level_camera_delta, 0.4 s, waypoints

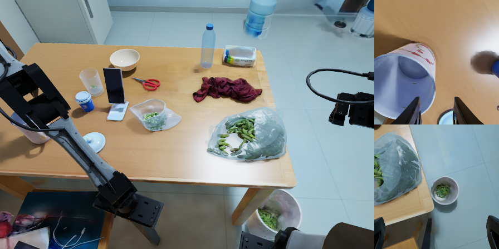R 387 380 290, 17 88 44, 95 -2 -32, 98. L -541 535 499, -12 99 10, 65 0 76, 33. Camera 698, 0 80 60, 100 0 0

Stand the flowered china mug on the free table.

R500500500 L495550500499499497501
